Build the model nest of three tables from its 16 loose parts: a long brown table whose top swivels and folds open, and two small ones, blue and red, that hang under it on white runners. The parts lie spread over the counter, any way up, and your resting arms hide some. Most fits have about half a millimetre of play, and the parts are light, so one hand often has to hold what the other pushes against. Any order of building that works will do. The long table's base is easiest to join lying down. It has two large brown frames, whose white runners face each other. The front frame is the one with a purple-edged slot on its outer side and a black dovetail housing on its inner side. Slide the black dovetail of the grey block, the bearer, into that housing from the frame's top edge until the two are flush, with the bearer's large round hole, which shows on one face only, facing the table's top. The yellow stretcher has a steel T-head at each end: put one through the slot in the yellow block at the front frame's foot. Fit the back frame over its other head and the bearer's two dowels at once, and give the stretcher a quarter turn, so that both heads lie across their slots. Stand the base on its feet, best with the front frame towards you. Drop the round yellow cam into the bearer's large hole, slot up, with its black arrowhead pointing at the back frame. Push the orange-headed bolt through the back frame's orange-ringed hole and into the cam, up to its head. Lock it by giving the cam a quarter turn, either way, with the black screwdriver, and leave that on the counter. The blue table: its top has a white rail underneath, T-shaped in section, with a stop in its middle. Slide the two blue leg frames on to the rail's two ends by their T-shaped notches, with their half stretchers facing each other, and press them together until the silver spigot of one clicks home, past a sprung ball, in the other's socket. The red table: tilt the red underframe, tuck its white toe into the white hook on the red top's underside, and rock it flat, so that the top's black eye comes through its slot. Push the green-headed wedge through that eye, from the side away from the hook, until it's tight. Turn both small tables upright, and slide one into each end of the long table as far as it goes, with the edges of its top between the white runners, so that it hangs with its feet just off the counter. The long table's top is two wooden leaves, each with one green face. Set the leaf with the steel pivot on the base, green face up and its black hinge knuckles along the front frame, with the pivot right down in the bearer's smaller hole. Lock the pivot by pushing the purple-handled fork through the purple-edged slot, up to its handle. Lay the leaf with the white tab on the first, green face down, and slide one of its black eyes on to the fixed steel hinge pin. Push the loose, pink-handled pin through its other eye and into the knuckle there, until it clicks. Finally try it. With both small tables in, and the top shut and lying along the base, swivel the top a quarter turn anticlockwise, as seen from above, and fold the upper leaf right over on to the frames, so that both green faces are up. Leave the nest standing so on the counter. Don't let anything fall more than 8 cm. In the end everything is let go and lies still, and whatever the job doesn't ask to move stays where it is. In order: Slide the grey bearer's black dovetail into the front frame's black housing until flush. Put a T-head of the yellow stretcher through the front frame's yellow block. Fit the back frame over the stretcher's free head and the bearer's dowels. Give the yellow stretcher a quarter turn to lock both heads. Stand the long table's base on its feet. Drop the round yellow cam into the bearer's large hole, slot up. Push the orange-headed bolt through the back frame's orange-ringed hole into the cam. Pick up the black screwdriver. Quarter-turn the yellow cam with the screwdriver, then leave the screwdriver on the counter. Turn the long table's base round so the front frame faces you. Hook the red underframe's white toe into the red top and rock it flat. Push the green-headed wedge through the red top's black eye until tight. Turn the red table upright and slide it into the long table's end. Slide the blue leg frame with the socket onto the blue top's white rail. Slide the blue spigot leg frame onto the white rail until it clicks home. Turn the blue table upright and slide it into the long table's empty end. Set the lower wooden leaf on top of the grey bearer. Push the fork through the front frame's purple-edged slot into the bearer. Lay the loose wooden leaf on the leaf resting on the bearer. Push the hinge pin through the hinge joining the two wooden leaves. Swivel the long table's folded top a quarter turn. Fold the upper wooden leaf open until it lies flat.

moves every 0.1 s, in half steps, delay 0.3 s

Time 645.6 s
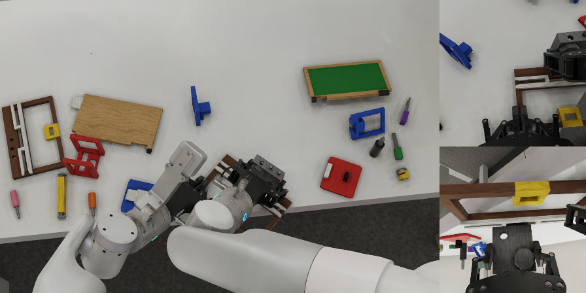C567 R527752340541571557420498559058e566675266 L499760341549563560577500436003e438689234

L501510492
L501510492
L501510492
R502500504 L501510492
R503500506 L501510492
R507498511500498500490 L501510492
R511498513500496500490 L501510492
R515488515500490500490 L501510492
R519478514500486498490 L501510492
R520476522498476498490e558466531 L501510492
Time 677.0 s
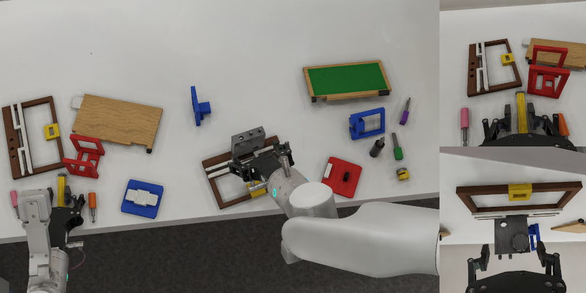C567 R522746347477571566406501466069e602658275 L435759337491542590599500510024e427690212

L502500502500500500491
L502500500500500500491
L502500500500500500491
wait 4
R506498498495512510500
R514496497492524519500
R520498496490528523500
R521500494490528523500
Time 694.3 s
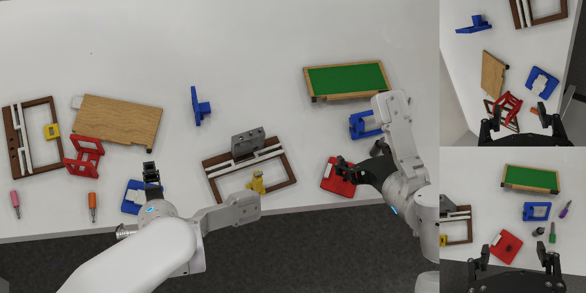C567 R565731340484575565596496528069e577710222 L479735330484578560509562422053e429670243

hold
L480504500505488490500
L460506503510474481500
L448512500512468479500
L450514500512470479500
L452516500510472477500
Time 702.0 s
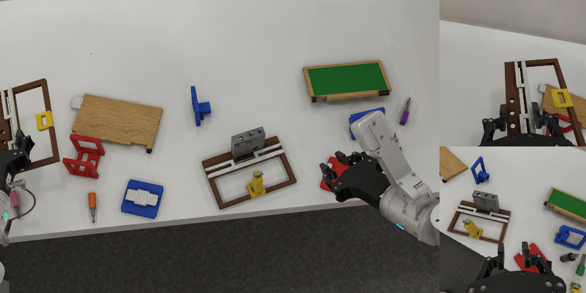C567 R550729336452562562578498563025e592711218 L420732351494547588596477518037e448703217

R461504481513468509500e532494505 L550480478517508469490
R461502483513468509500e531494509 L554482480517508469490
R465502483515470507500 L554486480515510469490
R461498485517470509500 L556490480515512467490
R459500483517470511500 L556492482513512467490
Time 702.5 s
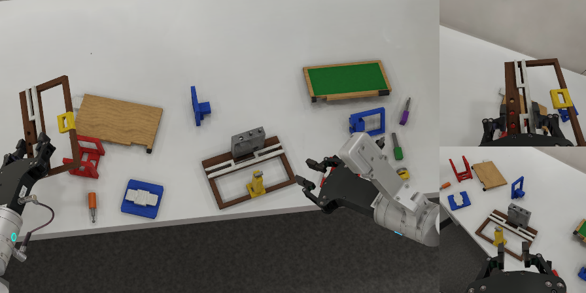C567 R539727331430549551556494582025e598710218 L434724346513531594587450505037e452707210

R461498485517470511500 L559498485511512469490
R461498483517470511500 L561500485511512469490
R461496485519472512500 L563502485511514469490
R459498485519472512500e509488537 L567506487511516469490
R457496484519472514500e509486543 L569508490509516469490
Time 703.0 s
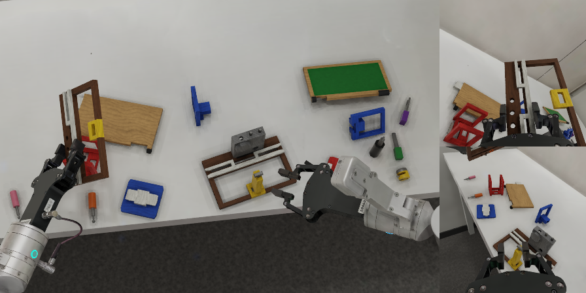C567 R529726327413534536533484593025e600709222 L450721342531513594568428488037e458709206

R480502494512484505500 L543506493505508482490
R480500494509486507500 L543506495505510484490
R469496487515478511500 L559506493506514476490
R473498492511484509500e501486534 L550508496504512480490
R474494494511486509500e505484535 L550508498503512482490e501498514
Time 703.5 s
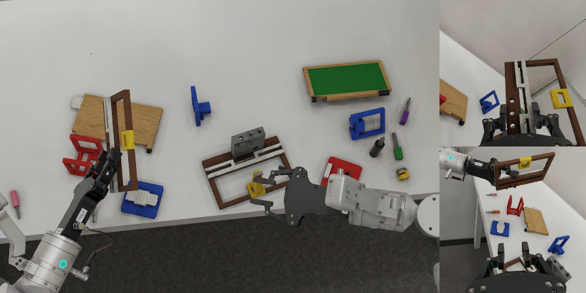C567 R520725323404520521515472595025e601707230 L465722339544497590547416474037e463710207

R477500488515482509500 L560510499506514480490
R475500492513484509500 L558514497505514482490
R484498499506492504500 L558514501503512484490
R494498500e517488515 L564516503503512484490
Re527488512 L566516503503512484490
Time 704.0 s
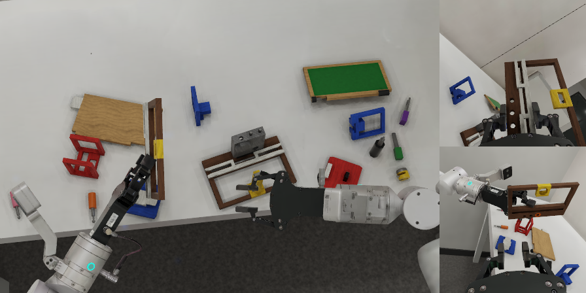C567 R513724320401509507503461592025e599704238 L479725337553484583528410465037e464710211

R506506498 L544510504501506490490
L534510505500502496490
L532512505502502496490e499494518
L534512505e496494520
Re517490509 L526512504500504500490
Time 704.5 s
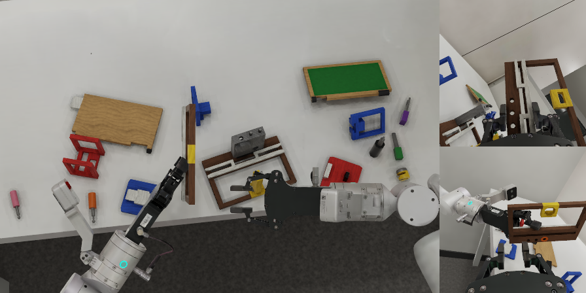C567 R512724320400508505501460591025e601701241 L492728338557476578514409462037e468709217

Re519490510 L520506504
R504504500 L516504505500502498490
L516504503
L514504503
L516504501500500498490
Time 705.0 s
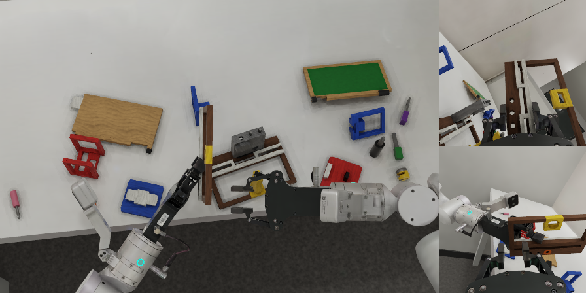C567 R512724320400508505501459591025e603701242 L499731338559474577512409461037e468708221

L516504503
Re513492509 L510500503e493496509
Re511492509 L504498502e489496507
hold
hold
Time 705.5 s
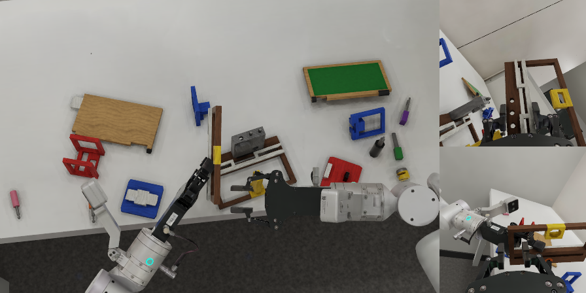C567 R511724320400507505502460591025e603700242 L502732339558474577510408461037e470707223

hold
hold
hold
hold
hold
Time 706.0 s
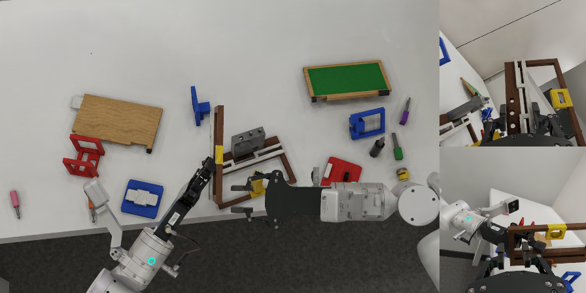C567 R512724320400508505501459591025e604700243 L503732339559474576510409461037e469707223

hold
R486500501
R474500502
R472500498500500502500
R476500498
R480502498
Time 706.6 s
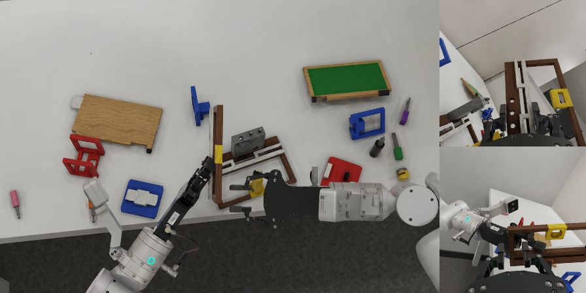C567 R510724320400508505502459591025e604700243 L503732339559474577510409461037e469707223

R482502499
R482502501
R484502499498500502500
R486500499
R488500499
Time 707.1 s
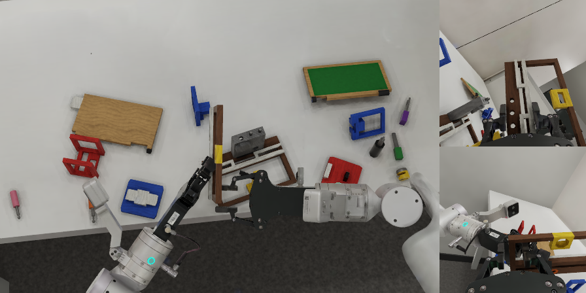C567 R505724320400507506502460591025e601700244 L503732339559474577510409461037e469707223

R490498499500500500475
R494500500500500498475
R498500498500498500486
R498500500500500500493
R498498500500500500493
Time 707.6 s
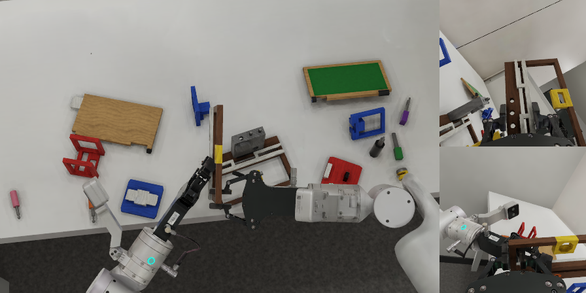C567 R503724320400506506503460592012e599700244 L503732339559474577510409461037e469707223

R498498500500500500493
hold
hold
hold
hold
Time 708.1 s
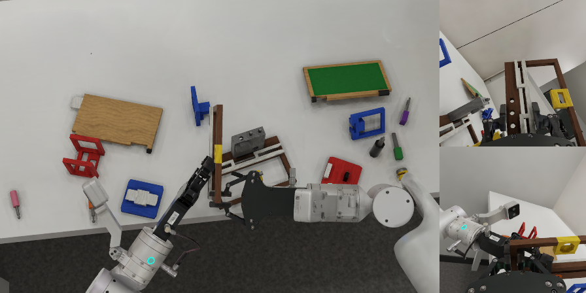C567 R503724320400507505502460592009e599700244 L502732339559474577510409461037e469707223

L500500498500502500514
L500500498500502498512
L500500500500500498511
hold
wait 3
L497502494
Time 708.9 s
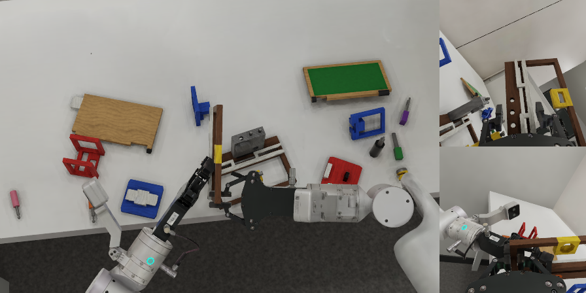C567 R503724320400507505502460592009e599700244 L502732339559473576510409461048e468707223

L491504487
L477512468
L462518455
R508504505511504493492 L475520468500498506500
R513506511521508484492 L497516488499494512500
R521512510526508478492 L508510495499494512500
R523514510528508476492 L511510493499494510500e492504477
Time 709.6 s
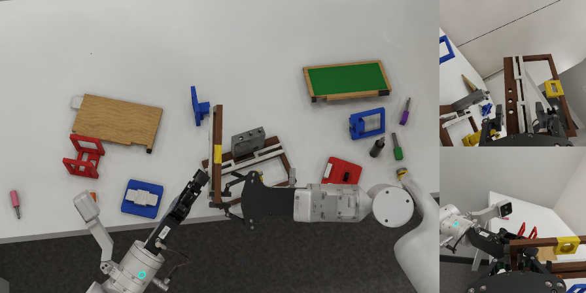C567 R503724320400507506503459591009e600700244 L499734333559473576510409460048e466708218

R523514510526506476492 L510510495501494512500e491504481
R521514508524504476492 L513514491499498514500
R521514512524504474492 L510512495499496512500
R521512512526502472492 L510510495499496512500
R521510510524500474492 L513510493499496512500
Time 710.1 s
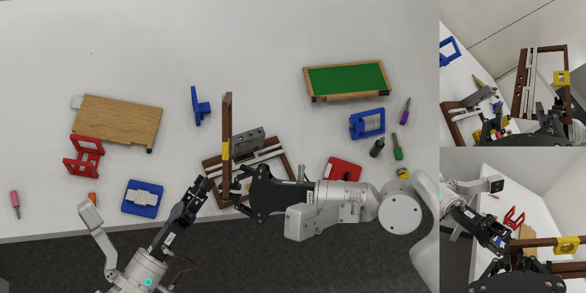C567 R507726324404523517498438579009e607700242 L500736332557479579522410461048e466710213

R521508512522500476492 L513510493499496512500
R521510514522498474492 L515514493499494514500
R521510514525496470492 L519514493499494518500
R521508516523496470492 L519512493499496516500e491502481
R521506514520496474492 L515508493499496512500e489500487
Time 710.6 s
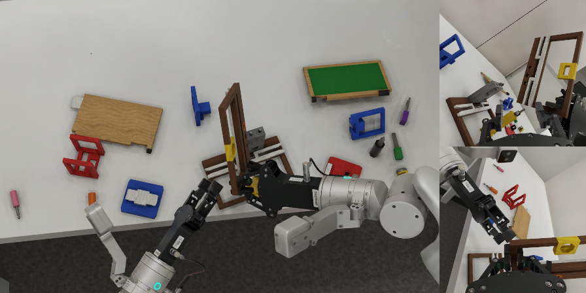C567 R512728327412541525483425563009e612697242 L503739332555487582533413463048e466711208

R521508514520494472492 L511512493499498514500
R523512514521492468492 L511512493499498512500
R523508516519490467492 L510512495499496512500
R523508516519488467492 L513512493499496514500
R521506516517488469492 L515510493499498512500
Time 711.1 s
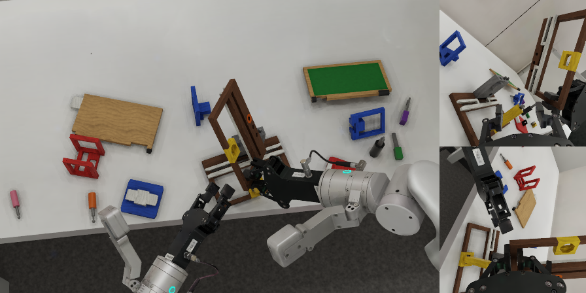C567 R517731331424557531460421546009e615694245 L507741331553494584546418466048e465711204

R519506514514488471492 L512508495499498512500
R521506516515486469492 L512510495499498512500
R523506516513484467492 L513510493499498512500
R523506518511484469492 L515512493497498516500
R519504518510484471492 L519512493497498518500e489498491
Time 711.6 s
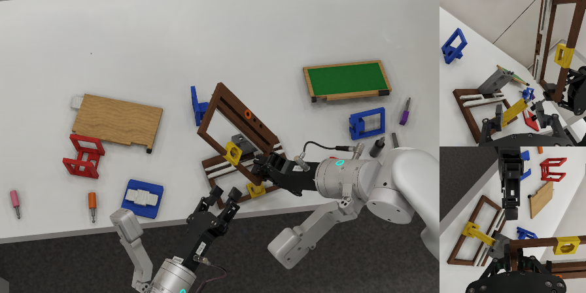C567 R522733334438572533435430530009e616689251 L509743330551501586556424468048e466711202

R521506518509482469492 L517510493499498516500e488498495
R521508516509480469492 L513512493499498514500
R521506518506480470492 L510512495499498512500
R521506516504480472492 L510510495499500512500
R520504520504480470492 L512508495497500514500
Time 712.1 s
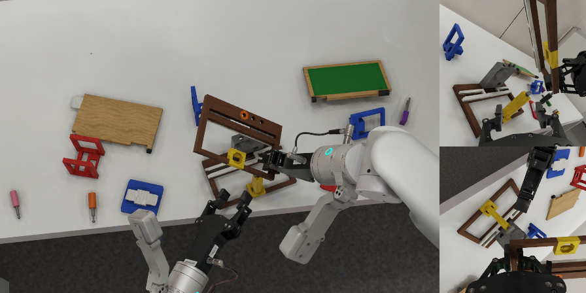C567 R527735337455584531414450512009e613683259 L513746329548509587567432471048e465711200

R523506518503478468492 L513510493497498514500
R519504518500478470492 L513510493499500512500
R519504518500478474492 L512510495499500512500
R519504518498478476492e471456530 L512508497497500512500
R517504515498482478492e474454528 L512506495497500510500
